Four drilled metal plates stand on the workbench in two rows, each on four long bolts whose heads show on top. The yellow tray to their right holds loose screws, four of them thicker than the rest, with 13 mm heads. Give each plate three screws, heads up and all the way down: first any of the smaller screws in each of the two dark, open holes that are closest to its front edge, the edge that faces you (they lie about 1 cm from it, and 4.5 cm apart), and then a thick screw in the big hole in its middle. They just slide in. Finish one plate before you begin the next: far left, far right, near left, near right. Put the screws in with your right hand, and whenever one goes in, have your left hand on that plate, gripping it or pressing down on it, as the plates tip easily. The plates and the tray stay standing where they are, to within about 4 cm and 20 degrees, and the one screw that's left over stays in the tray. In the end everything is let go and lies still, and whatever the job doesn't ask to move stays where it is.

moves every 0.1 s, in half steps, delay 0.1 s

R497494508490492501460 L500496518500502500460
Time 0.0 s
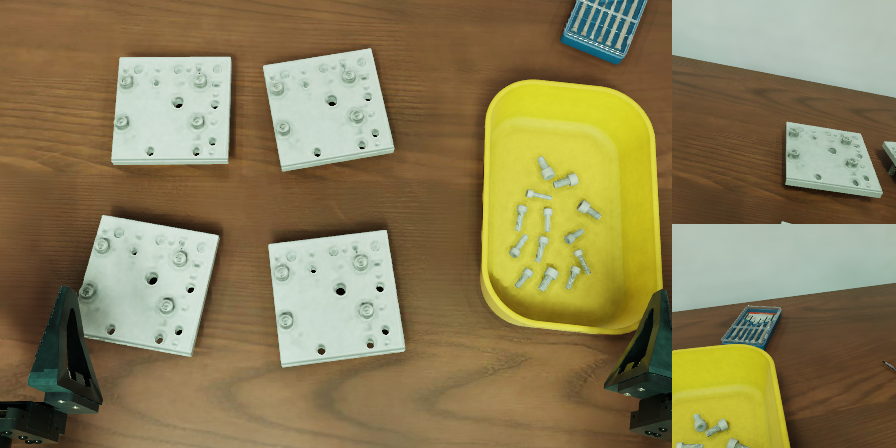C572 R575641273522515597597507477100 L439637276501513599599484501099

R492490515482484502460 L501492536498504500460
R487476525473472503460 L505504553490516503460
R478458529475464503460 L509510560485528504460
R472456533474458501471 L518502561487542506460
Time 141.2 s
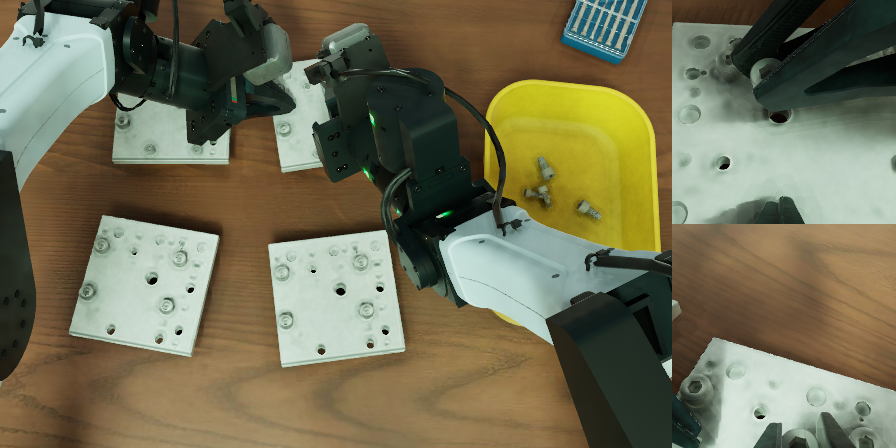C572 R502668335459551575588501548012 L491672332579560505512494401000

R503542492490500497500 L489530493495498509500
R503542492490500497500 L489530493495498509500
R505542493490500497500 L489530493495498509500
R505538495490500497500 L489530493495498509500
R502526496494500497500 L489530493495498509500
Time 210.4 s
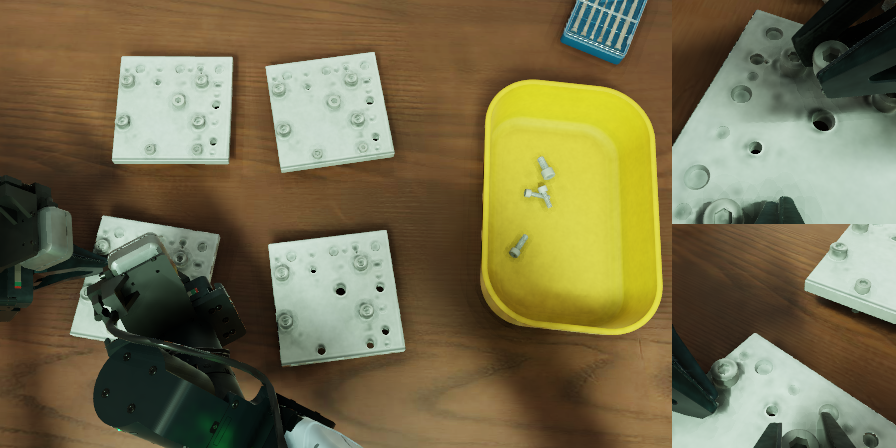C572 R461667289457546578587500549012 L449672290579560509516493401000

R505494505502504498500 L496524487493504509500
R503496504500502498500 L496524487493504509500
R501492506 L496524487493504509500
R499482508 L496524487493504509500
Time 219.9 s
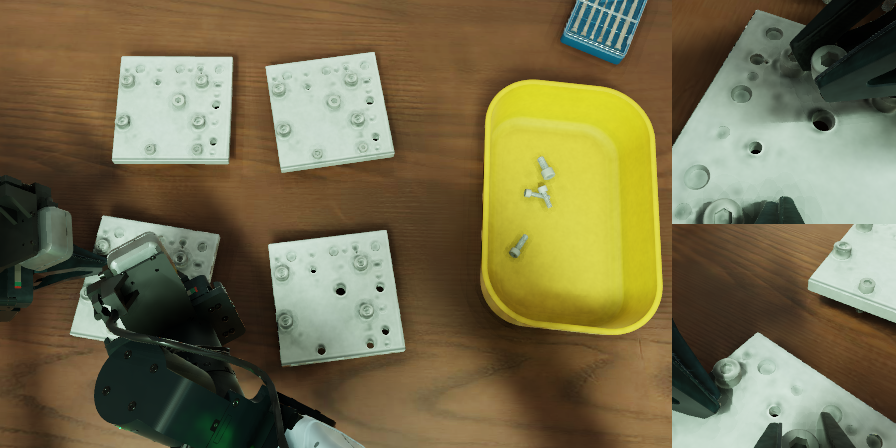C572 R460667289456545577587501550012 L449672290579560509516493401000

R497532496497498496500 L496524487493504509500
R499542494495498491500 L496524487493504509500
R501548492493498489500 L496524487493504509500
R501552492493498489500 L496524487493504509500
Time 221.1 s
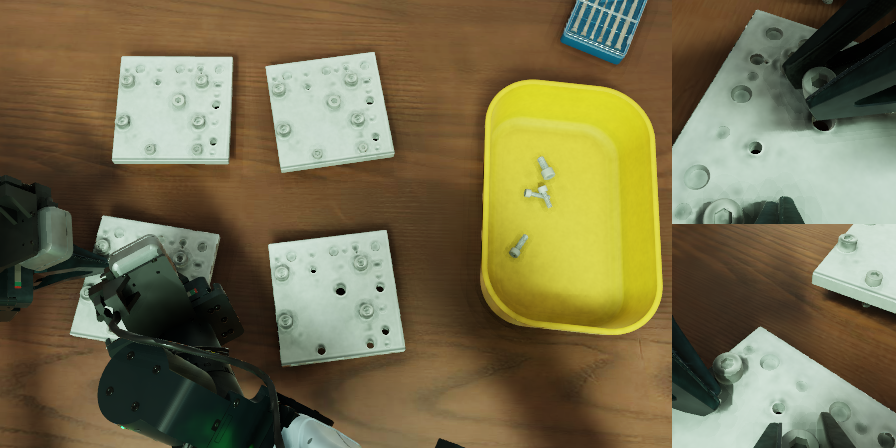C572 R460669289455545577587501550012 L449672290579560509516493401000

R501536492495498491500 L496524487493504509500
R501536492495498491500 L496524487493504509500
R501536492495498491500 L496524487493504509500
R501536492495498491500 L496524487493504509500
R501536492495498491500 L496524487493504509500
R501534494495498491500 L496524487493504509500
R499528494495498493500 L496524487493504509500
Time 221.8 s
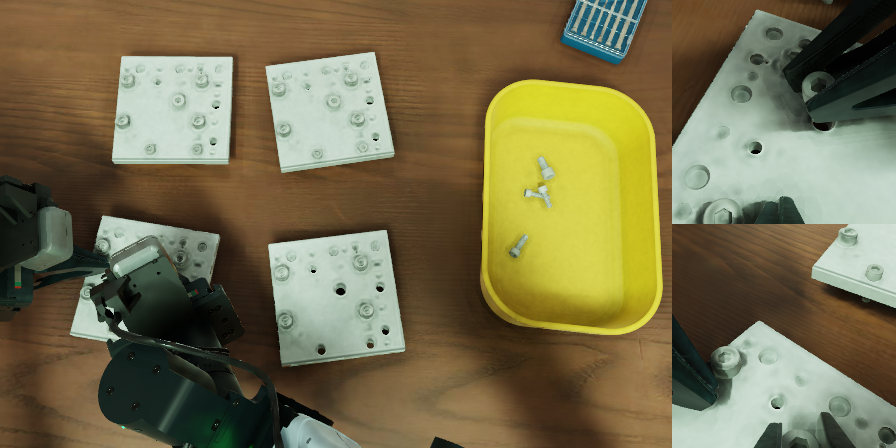C572 R460670289456546577587500550012 L449672290579560509516493401000

R499528494495498493500 L496524487493504509500
R501528492495496493500 L496524487493504509500
R501524492495496495500 L496524487493504509500
R503526492495496493500 L496524487493504509500
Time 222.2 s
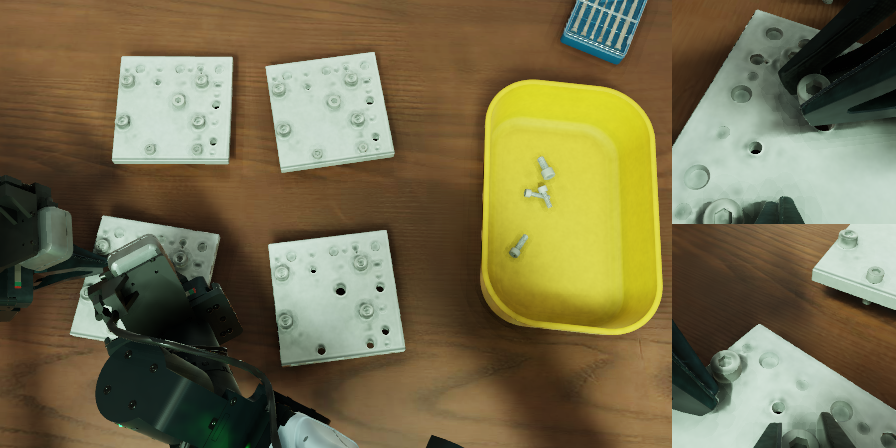C572 R460670290456546577587500549012 L449672290579560509516493401000

R496492499501498504500 L496524487493504509500
R489458507506500513500 L496524487493504509500
R489438507510500517500 L496524487493504509500
R487414506511500522500 L496524487493504509500
R487404504511500522500 L496524487493504509500
R489392505511500522500 L496524487493504509500
R496414501508500517500 L496524487493504509500
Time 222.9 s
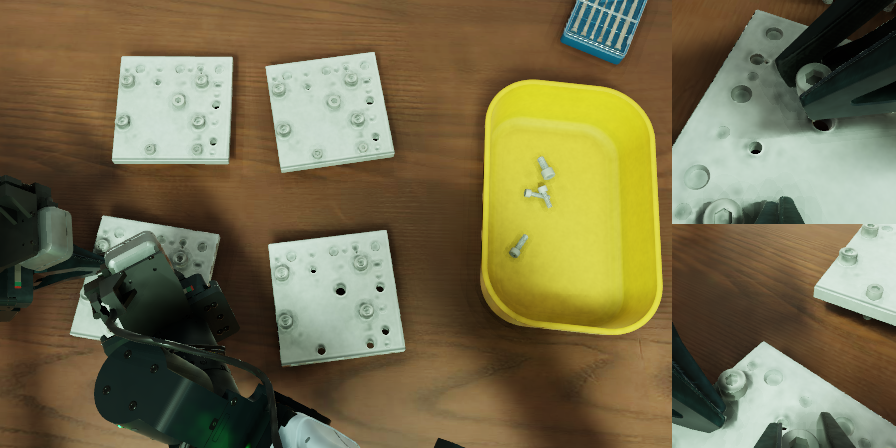C572 R459666290454542578587503549012 L449672290579560509516493401000

R502444500505500509500 L496524487493504509500
R514472504504506502500 L496524487493504509500
R523480507504508499500 L496524487493504509500
R523480507506510499500 L496524487493504509500
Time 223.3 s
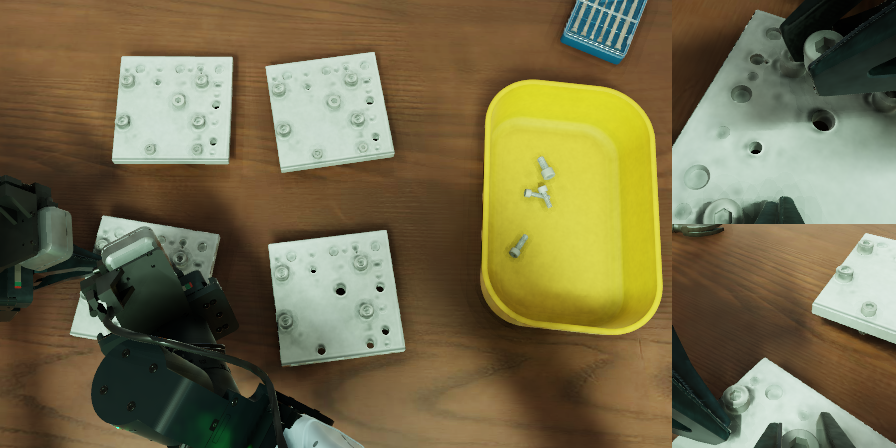C572 R460665290456544578587501549012 L449672290579560509516493401000

R517484506504508499500 L496524487493504509500
R511486505502506500500 L496524487493504509500
R507488505502502500500 L496524487493504509500
R503490504502502500500 L496524487493504509500
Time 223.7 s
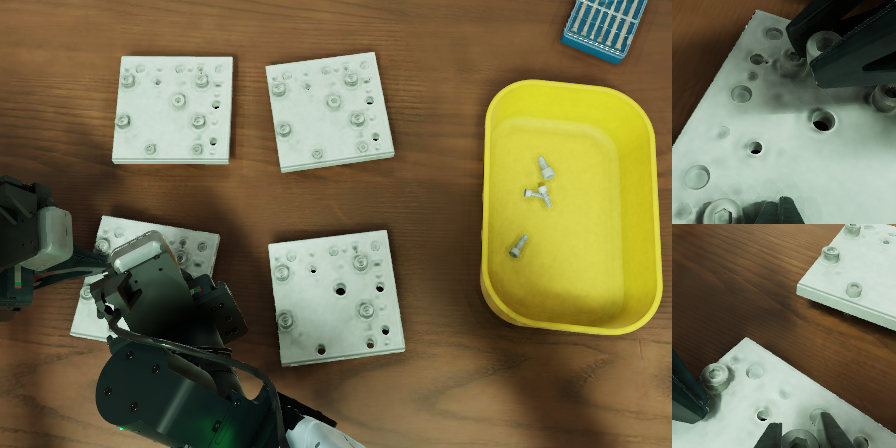C572 R462667290458545579588499548012 L449672290579560509516493401000

R503490504 L496524487493504509500
R502494502500500500500 L496524487493504509500
R498496502500498500500 L496524487493504509500
R494494501 L496524487493504509500
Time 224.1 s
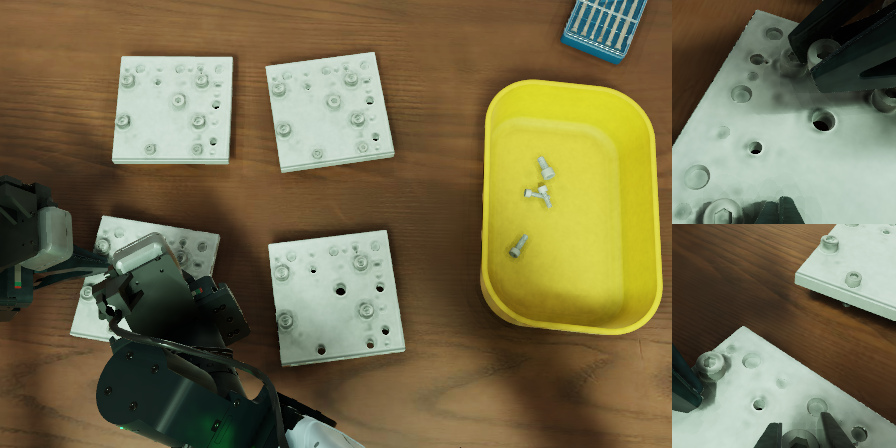C572 R462669289459547578588498548012 L449672290579560509516493401000

R494490501 L496524487493504509500
R494484503 L496524487493504509500
R494480503 L496524487493504509500
R494480503 L496524487493504509500
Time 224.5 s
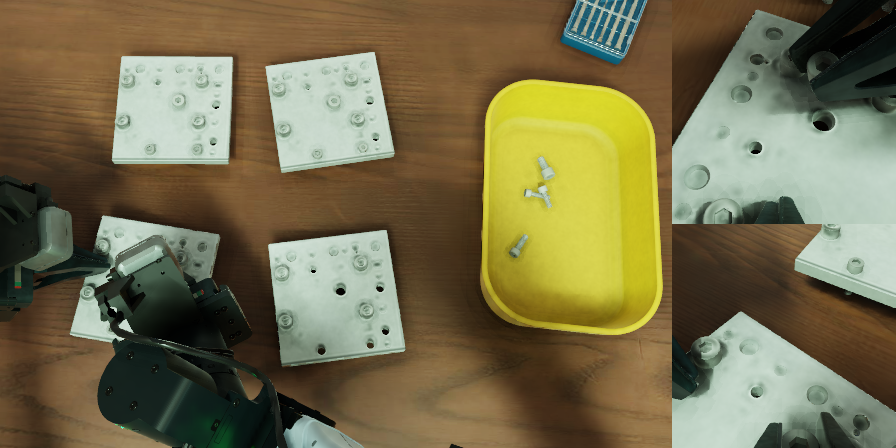C572 R462670289459548577588497548012 L449672290579560509516493401000

R494480503 L496524487493504509500
R494480503 L496524487493504509500
R494480503 L496524487493504509500
R494480503 L496524487493504509500
R496480503 L496524487493504509500
R496482503 L496524487493504509500
R496482503 L496524487493504509500
R498484504 L496524487493504509500
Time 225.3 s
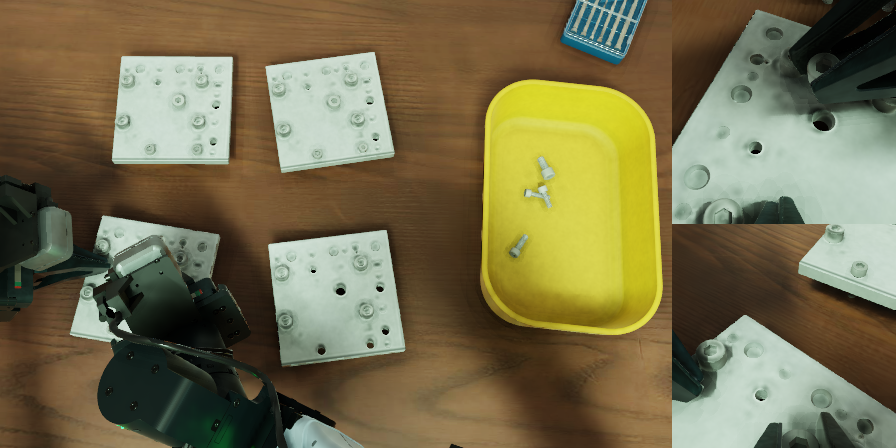C572 R462670289458548578587497548012 L449672290579560509516493401000

R498484504 L496524487493504509500
R498484504 L496524487493504509500
R498486504 L496524487493504509500
R498492502 L496524487493504509500
R498496502 L496524487493504509500
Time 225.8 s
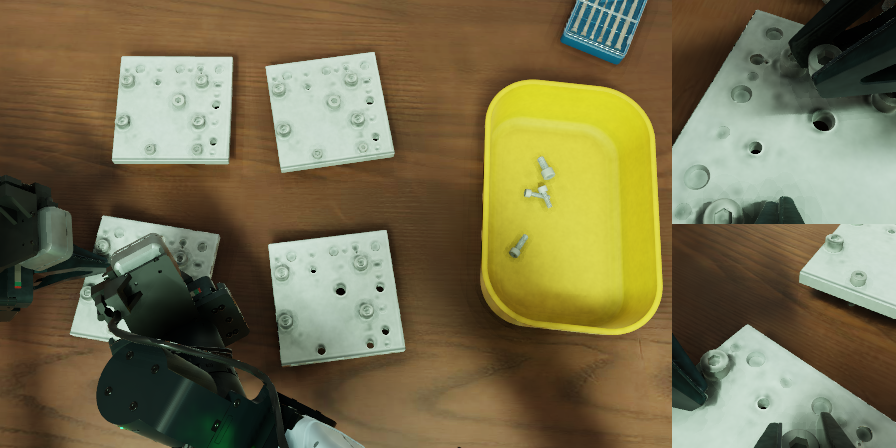C572 R461668289458547578587498548012 L449672290579560509516493401000

L496524487493504509500
L496524487493504509500
L496524487493504509500
L496524487493504509500
L496524487493504509500
L496524487493504509500
L496524487493504509500
L496524487493504509500
R496502498496496499500 L496524487493504509500
R491504493494492501500 L496524487493504509500
R487506490494490501500 L496524487493504509500
R491506491494492501500 L496524487493504509500
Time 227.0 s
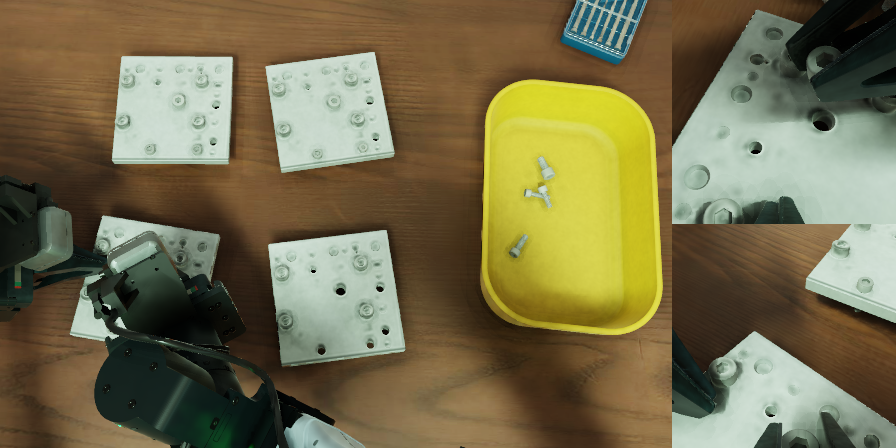C572 R460668289455547576586500551012 L449672290579560509516493401000

R495504493496494499500 L496524487493504509500
R499504496 L496524487493504509500
R500504498 L496524487493504509500
L496524487493504509500
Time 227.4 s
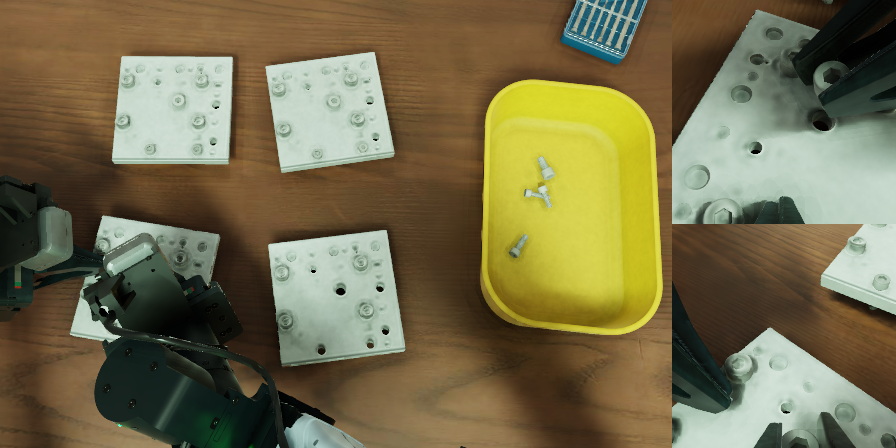C572 R459668288454547575585501552012 L449672290579560509516493401000

R500504498 L496524487493504509500
L496524487493504509500
L496524487493504509500
L496524487493504509500
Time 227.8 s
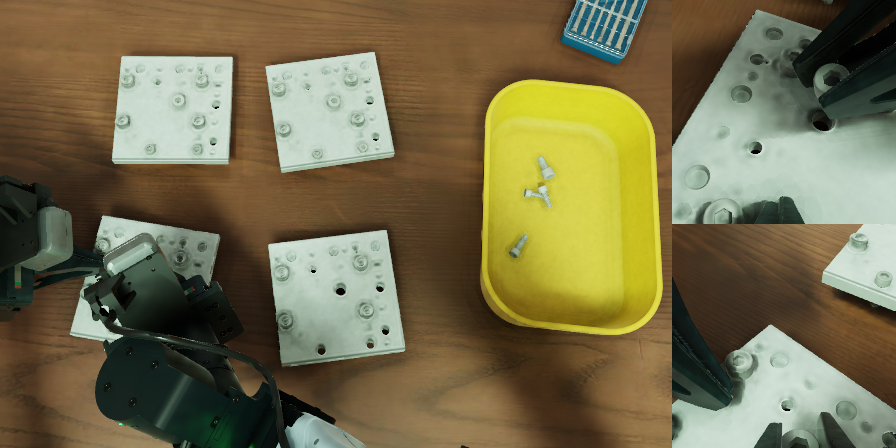C572 R459668288454548574585501553012 L449672290579560509516493401000

L496524487493504509500
L496524487493504509500
R500502498 L496524487493504509500
R502506498 L496524487493504509500
R502510498498502498500 L496524487493504509500
R502514498 L496524487493504509500
R502518498 L496524487493504509500
R502520498499500496500 L496524487493504509500
R504524499 L496524487493504509500
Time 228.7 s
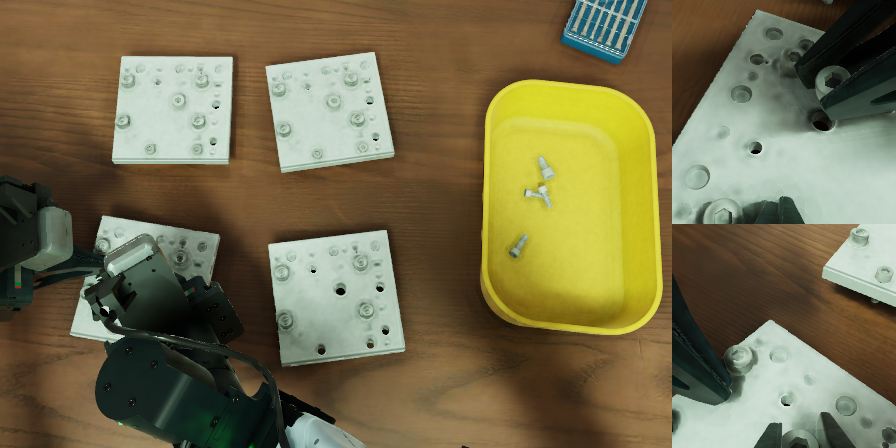C572 R460669288454549574585500553012 L449672290579560509516493401000

R504528499 L496524487493504509500
R502532498 L496524487493504509500
R502534498 L496524487493504509500
R502538498 L496524487493504509500
R502540498 L496524487493504509500
R504540499497502494500 L496524487493504509500
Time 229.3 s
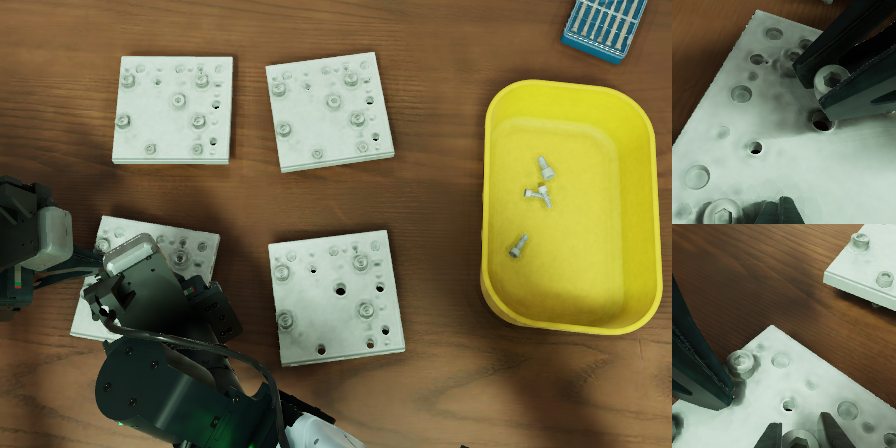C572 R459669288454548574585501553012 L449672290579560509516493401000

R504536497497502494500 L496524487493504509500
R504534497497502494500 L496524487493504509500
R504534499497500494500 L496524487493504509500
R504528497 L496524487493504509500
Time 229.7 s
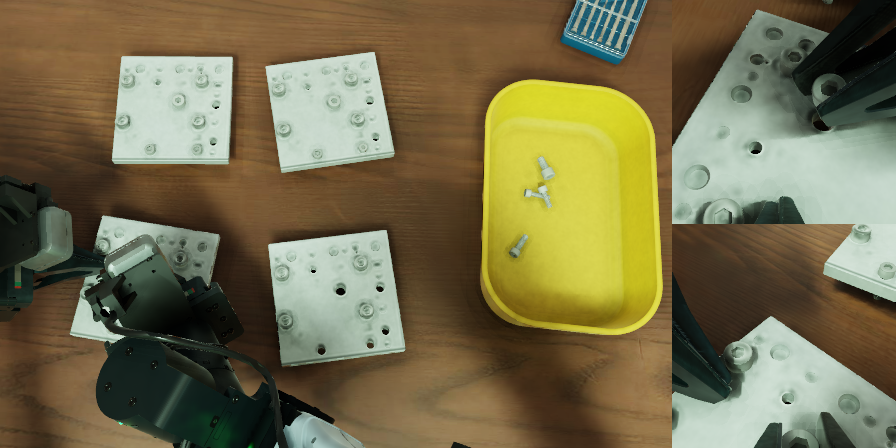C572 R459671288454549574585500553012 L449672290579560509516493401000

R504520497 L496524487493504509500
R506520497 L496524487493504509500
R506518497 L496524487493504509500
R506512497 L496524487493504509500
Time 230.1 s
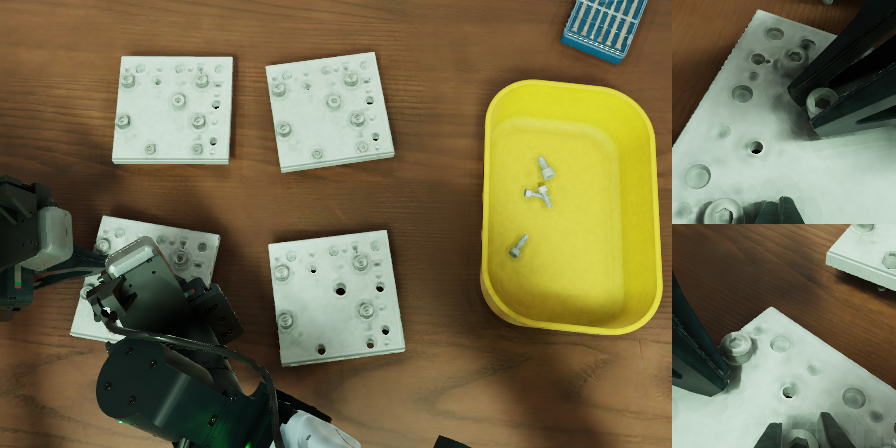C572 R459672288454550574585500553012 L449672290579560509516493401000

R506508497 L496524487493504509500
R506508497 L496524487493504509500
R506508497 L496524487493504509500
R506506497 L496524487493504509500
R506506497 L496524487493504509500
R504506497 L496524487493504509500
R504506497 L496524487493504509500
R504506497 L496524487493504509500
R506506497 L496524487493504509500
R504504499 L496524487493504509500
R504504499 L496524487493504509500
R504504499 L496524487493504509500
R502502498500500500514 L496524487493504509500
R500500500500500500507 L496524485493504509500
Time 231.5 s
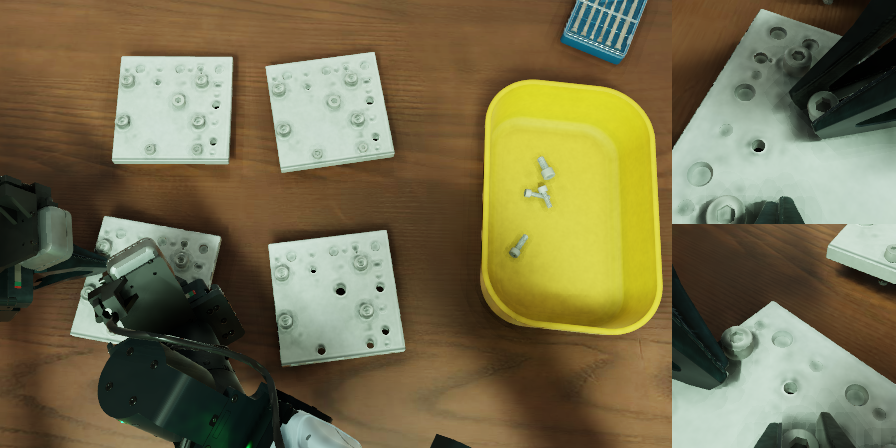C572 R460673288455551573585499553019 L449672290579560509516493401000

R491480505503500506500 L496524487493504509500
R485460508506500513500 L496524487493504509500
R479436509510500519500 L496524487493504509500
R474410511511500524500 L496524485493504509500
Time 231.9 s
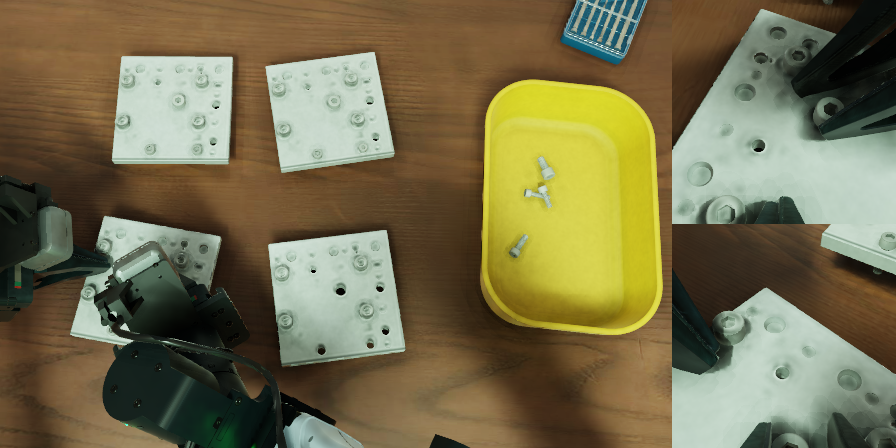C572 R461674288455551574585499553019 L449672290579560509516493401000

R479402507504500517500 L496524487493504509500
R481396504497502510500 L496524487493504509500
R485402494491504507500 L496524487493504509500
R483406490491506509500 L496524487493504509500
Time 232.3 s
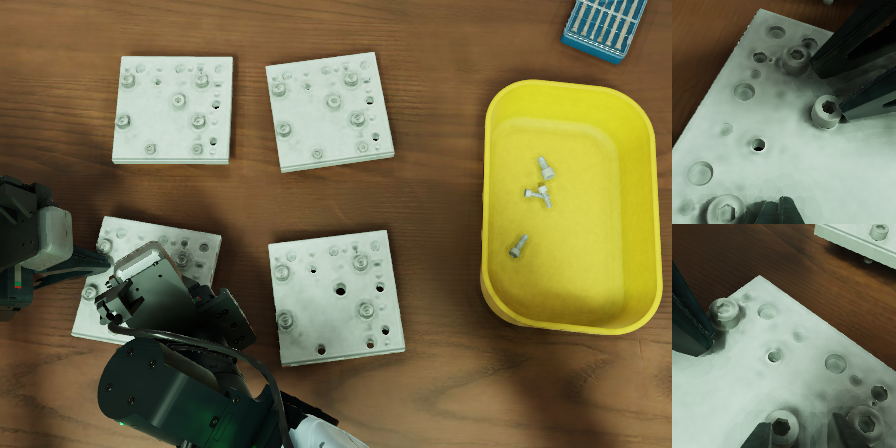C572 R464672285461560570585495552019 L449672290579560509516493401000

R474408497496506516500 L496524487493504509500
R468412498497506520500 L496524485493504509500
R468418498498504518500 L494524487493504509500
R470422496498504518500 L496524487493504509500
